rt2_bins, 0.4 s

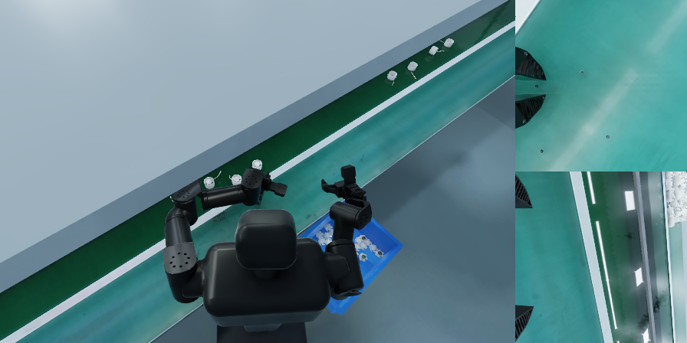R 479 -343 148, 80 20 -57, 27 -96 4, 94. L 437 -8 18, 0 0 -100, -94 35 0, 15. Camera -186 39 1308, 52 -3 -85, -5 -100 1

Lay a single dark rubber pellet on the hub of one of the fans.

0 128 128 128 128 128 128 0 128 128 124 128 128 128 213
